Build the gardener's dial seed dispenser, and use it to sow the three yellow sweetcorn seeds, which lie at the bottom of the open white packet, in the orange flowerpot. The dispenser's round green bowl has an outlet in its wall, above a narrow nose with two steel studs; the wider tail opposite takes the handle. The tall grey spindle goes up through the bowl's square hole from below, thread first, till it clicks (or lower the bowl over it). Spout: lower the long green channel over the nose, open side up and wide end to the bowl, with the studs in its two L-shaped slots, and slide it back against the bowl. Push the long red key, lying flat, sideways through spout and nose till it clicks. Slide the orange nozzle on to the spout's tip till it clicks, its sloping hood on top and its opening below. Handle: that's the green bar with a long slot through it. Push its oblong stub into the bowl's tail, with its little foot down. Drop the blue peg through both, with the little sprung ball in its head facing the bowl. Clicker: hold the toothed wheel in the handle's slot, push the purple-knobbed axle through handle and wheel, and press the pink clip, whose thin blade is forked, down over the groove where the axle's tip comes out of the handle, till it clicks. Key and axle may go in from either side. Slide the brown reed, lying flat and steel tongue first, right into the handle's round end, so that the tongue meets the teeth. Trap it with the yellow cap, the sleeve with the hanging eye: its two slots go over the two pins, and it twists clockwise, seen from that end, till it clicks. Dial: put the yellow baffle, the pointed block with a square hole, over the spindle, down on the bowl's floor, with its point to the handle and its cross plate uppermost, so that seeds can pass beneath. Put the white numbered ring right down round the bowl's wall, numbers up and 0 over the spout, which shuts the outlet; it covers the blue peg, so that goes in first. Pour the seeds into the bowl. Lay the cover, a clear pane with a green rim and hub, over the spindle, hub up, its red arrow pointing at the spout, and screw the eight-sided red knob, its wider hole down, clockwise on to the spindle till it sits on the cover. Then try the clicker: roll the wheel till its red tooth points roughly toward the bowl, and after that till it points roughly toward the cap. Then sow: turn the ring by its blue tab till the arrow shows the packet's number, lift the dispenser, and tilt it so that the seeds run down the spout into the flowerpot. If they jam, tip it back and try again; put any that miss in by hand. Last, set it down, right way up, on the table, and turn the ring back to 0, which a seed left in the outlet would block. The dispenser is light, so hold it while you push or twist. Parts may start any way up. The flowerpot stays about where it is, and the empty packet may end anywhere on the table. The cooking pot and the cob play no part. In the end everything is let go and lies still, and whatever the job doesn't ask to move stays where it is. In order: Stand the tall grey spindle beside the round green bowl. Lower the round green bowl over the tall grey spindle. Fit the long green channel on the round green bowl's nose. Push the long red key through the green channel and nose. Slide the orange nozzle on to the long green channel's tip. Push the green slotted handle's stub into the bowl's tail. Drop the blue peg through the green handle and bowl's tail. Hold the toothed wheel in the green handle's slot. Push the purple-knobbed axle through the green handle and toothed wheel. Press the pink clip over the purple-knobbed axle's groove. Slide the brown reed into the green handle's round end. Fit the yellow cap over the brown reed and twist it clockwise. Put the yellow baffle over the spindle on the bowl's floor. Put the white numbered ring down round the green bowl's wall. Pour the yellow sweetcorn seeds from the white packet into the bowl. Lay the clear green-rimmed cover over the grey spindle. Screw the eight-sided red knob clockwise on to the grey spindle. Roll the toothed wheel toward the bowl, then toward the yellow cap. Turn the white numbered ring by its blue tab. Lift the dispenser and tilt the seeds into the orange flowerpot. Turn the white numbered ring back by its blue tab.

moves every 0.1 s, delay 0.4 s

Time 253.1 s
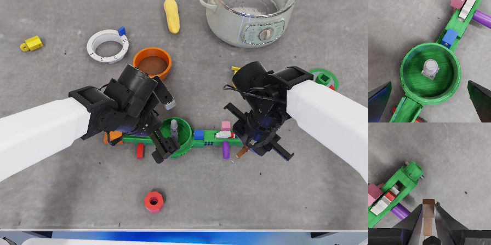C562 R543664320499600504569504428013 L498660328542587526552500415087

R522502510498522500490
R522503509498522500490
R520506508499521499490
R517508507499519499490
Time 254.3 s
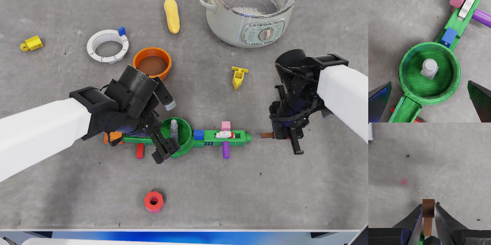C562 R561670331500600501506501400013 L498660327542587526552500415087

R499504499
R501502499
R502501498
R502500498
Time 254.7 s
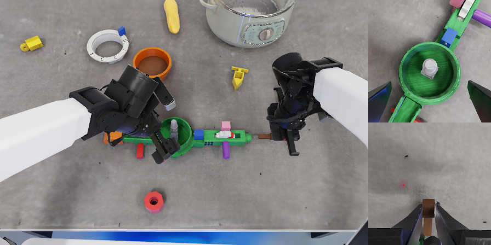C562 R560672331500600501503501400013 L498660327542587526552500415087

R502500498
R502500498
R502500498
R502500498
R502500498
R502500498
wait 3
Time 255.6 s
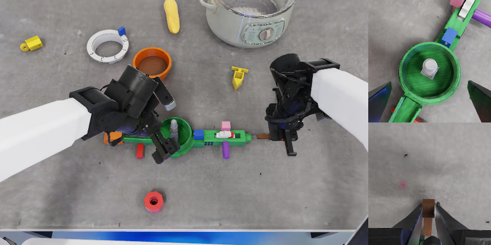C562 R560673331501600501501501400013 L498660327542587526552500415087

hold
L504507503
L507513504500501500500
L508514504
L507511504
L506509504
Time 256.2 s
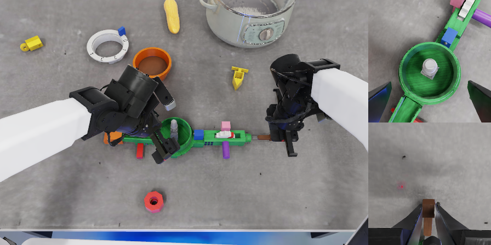C562 R560673331501600500501500400013 L498661327542587526552500415087

L504508504
L503506503
L503505502
L504506502
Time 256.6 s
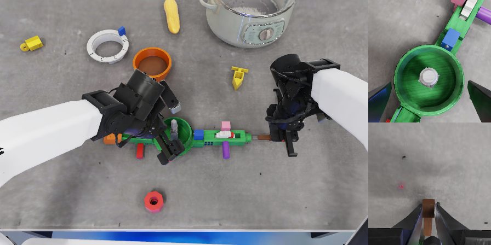C562 R560673331501600500501500400013 L501666329542587525551500414087

L504506502
L503505502
L502502502500500499460
L501501501500500500460
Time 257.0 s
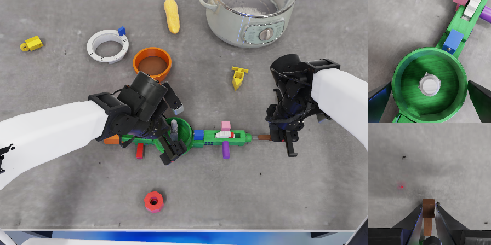C562 R560673331501600500501500400013 L502668330542587525551501414087

L501500501500500500460
L501500501500500499460
L500500501500500499460
hold
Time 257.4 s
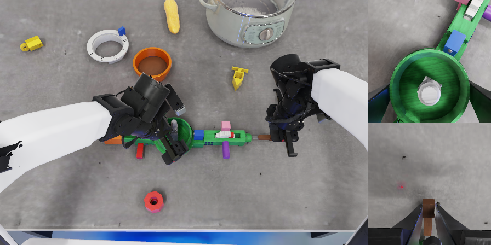C562 R560673331501600500501500400013 L503670330542587525551501414083

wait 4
R500501499501500501490
hold
hold
R499500502
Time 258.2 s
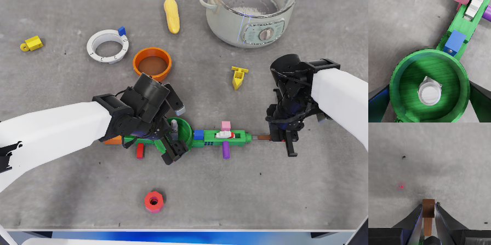C562 R560673331501600500501500400013 L503670330542587525551500414084

R499500502
hold
R498499501
R498500501
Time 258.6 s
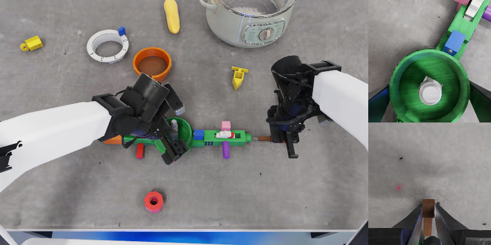C562 R561673330501600500501500400013 L503670330542587525551500414084

R498500501
R498499501
R498500501
R498500501
R498500501
R498500501
R498500501
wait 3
R498500500
R497500499500501500490
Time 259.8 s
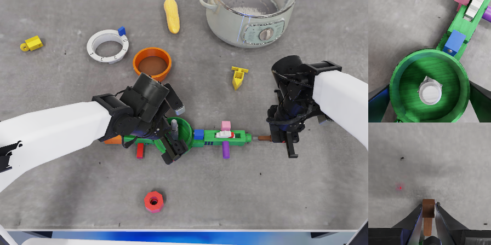C562 R561673330501600501501501400013 L503670330543587525551500414084

R495500499
R494500500
R492500500
R491500500
R490500500
R490500500
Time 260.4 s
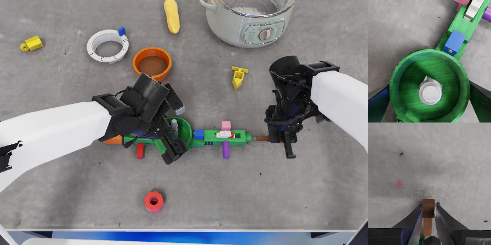C562 R559673330500600501501501400013 L503670330543587525551500414084

R490500500
R489500499
R493500499
R494500499
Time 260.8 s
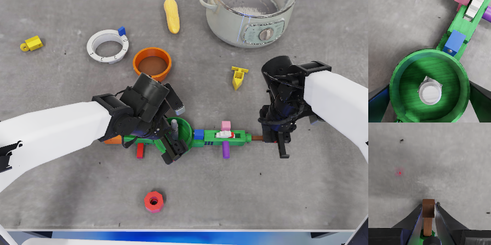C562 R556673330500600501501501400013 L503670330543587525551500414084

R494500499
R493500499
R493500499
R493500499
